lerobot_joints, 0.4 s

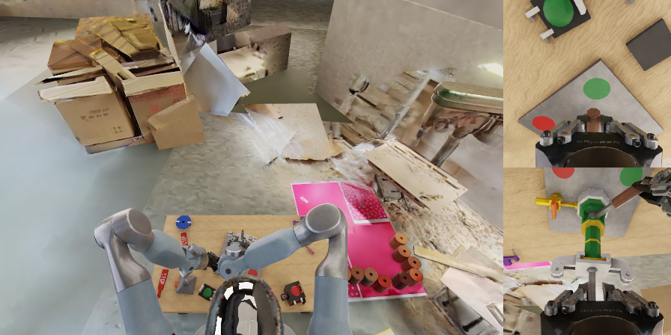R joints -133 -81 92 115 -35 -33 -78, 480 18 610, 71 -8 -70, 12 99 0, 21. L joints 125 65 -44 -109 76 8 4, 435 108 437, 29 -42 -86, 82 57 0, 20. Camera -59 1 1676, 68 -3 -74, -1 -100 2
{"right_j1.pos": -132.7, "right_j2.pos": -80.7, "right_j3.pos": 91.7, "right_j4.pos": 115.0, "right_j5.pos": -34.6, "right_j6.pos": -32.7, "right_j7.pos": -78.3, "right_grip.pos": 20, "left_j1.pos": 125.5, "left_j2.pos": 64.7, "left_j3.pos": -44.3, "left_j4.pos": -108.5, "left_j5.pos": 75.6, "left_j6.pos": 8.2, "left_j7.pos": 3.7, "left_grip.pos": 19}

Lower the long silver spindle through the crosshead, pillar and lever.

{"right_j1.pos": -131.6, "right_j2.pos": -80.8, "right_j3.pos": 92.6, "right_j4.pos": 116.5, "right_j5.pos": -34.1, "right_j6.pos": -33.2, "right_j7.pos": -79.5, "right_grip.pos": 20, "left_j1.pos": 125.3, "left_j2.pos": 64.7, "left_j3.pos": -43.9, "left_j4.pos": -107.4, "left_j5.pos": 76.8, "left_j6.pos": 8.2, "left_j7.pos": 1.8, "left_grip.pos": 3}
